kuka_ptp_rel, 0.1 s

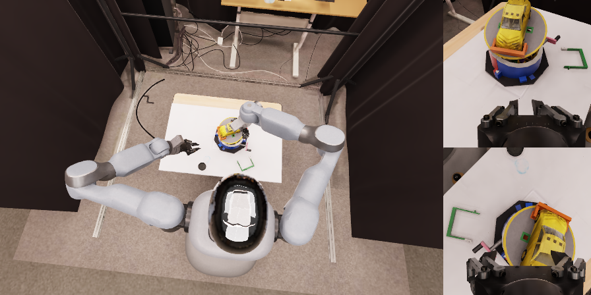R joints 29 66 -76 86 6 -17 -63, 496 -16 213, 7 11 -99, 72 69 13, 89. L joints -17 -13 86 -110 -57 12 15, 398 203 161, 34 -54 -77, -85 -53 0, 23. Camera -1 42 1400, 31 2 -95, 10 -99 1

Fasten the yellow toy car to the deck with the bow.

R: PTP_REL {A1 0.77, A2 -1.07, A3 -1.32, A4 3.22, A5 -2.71, A6 0.67, A7 0.87}
R: GRIP(102.6)
L: GRIP(24.5)
